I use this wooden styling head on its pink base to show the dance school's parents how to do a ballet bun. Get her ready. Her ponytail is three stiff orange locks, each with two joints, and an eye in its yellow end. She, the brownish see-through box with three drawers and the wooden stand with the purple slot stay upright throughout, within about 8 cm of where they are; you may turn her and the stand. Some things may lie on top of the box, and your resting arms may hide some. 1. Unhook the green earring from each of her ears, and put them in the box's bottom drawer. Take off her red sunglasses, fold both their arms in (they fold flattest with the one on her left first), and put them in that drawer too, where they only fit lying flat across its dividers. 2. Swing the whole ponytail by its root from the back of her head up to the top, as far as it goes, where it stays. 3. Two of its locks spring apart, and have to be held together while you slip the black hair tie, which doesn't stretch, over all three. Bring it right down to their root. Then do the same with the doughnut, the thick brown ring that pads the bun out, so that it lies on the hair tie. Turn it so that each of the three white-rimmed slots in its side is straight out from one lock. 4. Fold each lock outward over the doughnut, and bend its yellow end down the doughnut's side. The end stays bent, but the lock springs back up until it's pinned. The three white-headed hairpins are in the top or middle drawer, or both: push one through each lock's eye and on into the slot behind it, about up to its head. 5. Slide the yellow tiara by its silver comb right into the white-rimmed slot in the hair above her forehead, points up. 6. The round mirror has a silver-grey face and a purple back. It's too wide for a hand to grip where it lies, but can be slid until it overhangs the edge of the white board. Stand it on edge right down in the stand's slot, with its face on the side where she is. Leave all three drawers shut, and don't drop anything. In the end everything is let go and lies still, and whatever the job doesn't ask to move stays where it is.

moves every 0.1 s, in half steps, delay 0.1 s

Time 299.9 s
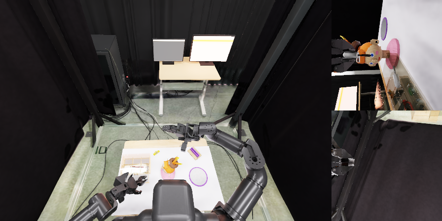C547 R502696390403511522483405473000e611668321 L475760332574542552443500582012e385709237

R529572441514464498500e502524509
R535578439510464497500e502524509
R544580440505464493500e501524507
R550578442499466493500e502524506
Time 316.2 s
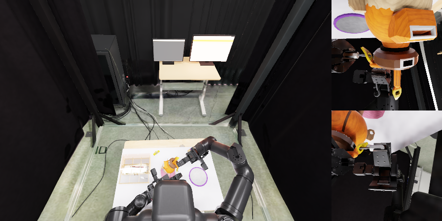C547 R529754353415520452493405471000e608690328 L535766341583512555522403489012e424762254

R497504497 L495504504
R497504497 L495504504
R497504497 L495504504
R497504497 L497502503
R497504497
R497504497
R497504497
R497504497
R497504497
R497504497
R497504497
R497504497 L498500504
R497504497 L494498508
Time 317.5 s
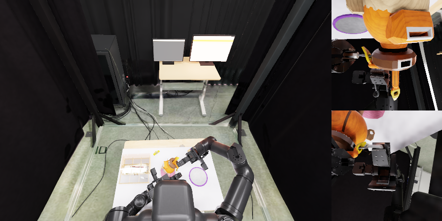C547 R529754353415520452493405471000e608690328 L534766342582513555522403489012e424762254

R497504497 L493498511
R497504497 L495496509
R497504497 L495496509
R497504497 L493496511
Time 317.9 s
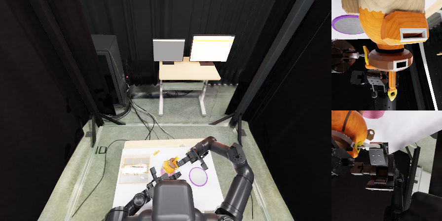C547 R529754353415520452493405471000e608690328 L534766343583513555522403489012e423762255

R497504497 L493496511
R497504497 L493498511
R497504497 L493498511
R497504497 L494498508
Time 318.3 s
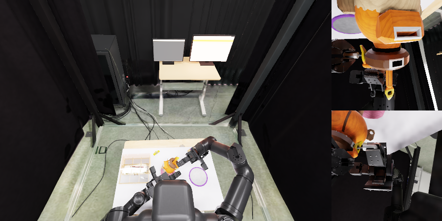C547 R529754353415520452493405471000e608690328 L533765344583513555522403489012e423762256

R497504497 L494498508
R497504497 L494498508
R497504497 L495500507
R497504497 L495500507
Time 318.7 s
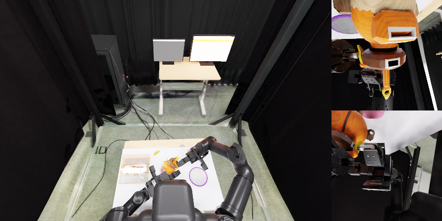C547 R529754353415520452493405471000e608690328 L532765345583513555522403489012e423762257

R497504497 L495498509
R497504497 L495498509
R497504497 L495500507
R497504497 L495500507
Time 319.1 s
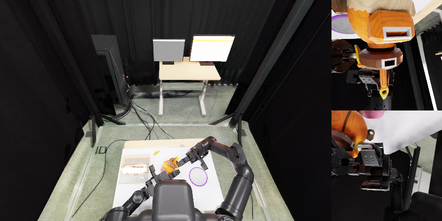C547 R529754353415520452493405471000e608690328 L531764346583513555522403489012e422762257

R497504497 L494498508
R497504497 L495498507
R499504498 L497500505
R499504498 L497500505
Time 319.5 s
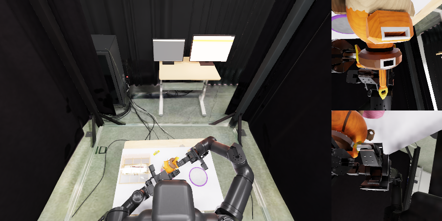C547 R529754353415520452493405471000e608690328 L531764347583513555522403489012e422762258

R497504497 L497500505
R497504497 L497500505
R499504498 L497500505
R499504498 L497500505
R497504497 L498500504
R497504497 L498500504
R497504497 L498500504
R497504497 L498500504
R497504497 L498500504
R497504497 L498500504
R503494497 L498500504
R507484499 L498500504
R515478503 L498500504
R519480507 L497500503
R514488504
